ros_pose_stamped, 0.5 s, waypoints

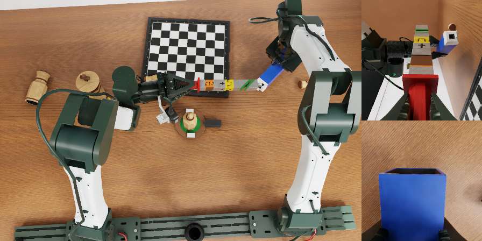R 478 -308 53, 17 -21 -96, -74 -67 2, 34. L 374 -8 135, 11 -99 -2, 7 3 -100, 20. Camera 8 26 895, 33 0 -94, -5 -100 -1
right_pose: {position: {x: 0.4779, y: -0.3082, z: 0.0532}, orientation: {x: 0.906, y: -0.400, z: 0.124, w: 0.064}}
right_gripper: {position: 0.0339}
left_pose: {position: {x: 0.3736, y: -0.0078, z: 0.1350}, orientation: {x: -0.016, y: 0.714, z: -0.697, w: 0.064}}
left_gripper: {position: 0.0197}

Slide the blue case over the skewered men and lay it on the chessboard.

right_pose: {position: {x: 0.4622, y: -0.2999, z: 0.0871}, orientation: {x: 0.971, y: -0.178, z: 0.157, w: 0.025}}
right_gripper: {position: 0.0000}
left_pose: {position: {x: 0.3747, y: -0.0097, z: 0.1357}, orientation: {x: -0.017, y: 0.714, z: -0.697, w: 0.063}}
left_gripper: {position: 0.0000}
